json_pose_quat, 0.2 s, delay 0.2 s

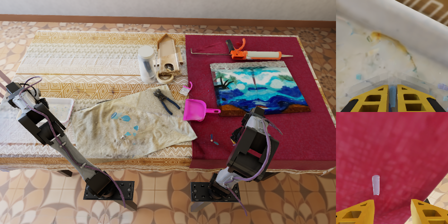R 205 -357 35, -2 -5 -100, -87 -49 4, 33. L 396 640 14, 33 15 -93, 43 -90 0, 4. Camera -148 -16 955, 50 0 -87, 1 -100 1
{"right": {"position": [0.205, -0.357, 0.035], "rotation": [0.024, 0.862, -0.507, 0.003], "gripper": 0.033}, "left": {"position": [0.396, 0.640, 0.014], "rotation": [0.040, -0.959, -0.216, -0.180], "gripper": 0.004}}

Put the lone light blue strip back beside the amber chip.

{"right": {"position": [0.218, -0.356, 0.038], "rotation": [0.004, 0.860, -0.510, 0.025]}, "left": {"gripper": 0.000}}
